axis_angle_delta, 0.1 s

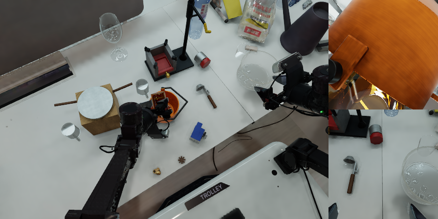R 235 -296 209, 77 3 -64, 4 -100 0, 63. L 385 -6 100, 47 -74 -48, 51 67 -53, 55. Camera 117 126 771, 32 -18 -93, -48 -87 1

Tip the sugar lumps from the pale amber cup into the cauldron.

right position: 0.0 0.0 0.0; gripper: 6.2
left position: -0.4 -0.2 0.6; rotation: 0.37 -0.80 -0.46 9.4; gripper: 4.2
